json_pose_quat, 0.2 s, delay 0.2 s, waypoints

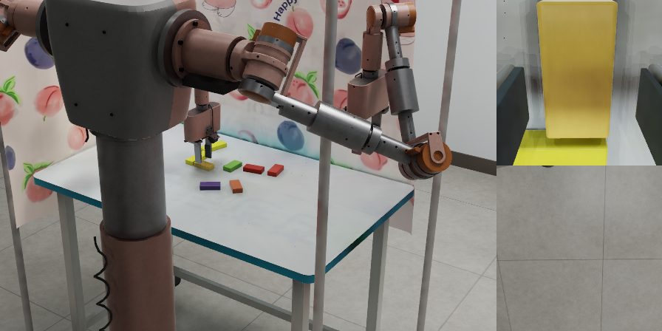R 260 -488 325, -1 -1 -100, 100 -2 -1, 78. L 496 174 38, 0 -1 -100, -100 2 0, 40. Camera -1244 -1203 1015, 75 52 -41, 57 -82 0
{"right": {"position": [0.260, -0.488, 0.325], "rotation": [0.001, -0.713, -0.701, 0.005], "gripper": 0.078}, "left": {"position": [0.496, 0.174, 0.038], "rotation": [0.003, 0.698, -0.716, 0.001], "gripper": 0.040}}

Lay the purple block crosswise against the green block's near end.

{"left": {"position": [0.469, 0.132, 0.075], "rotation": [0.004, 0.781, -0.624, 0.003], "gripper": 0.038}}
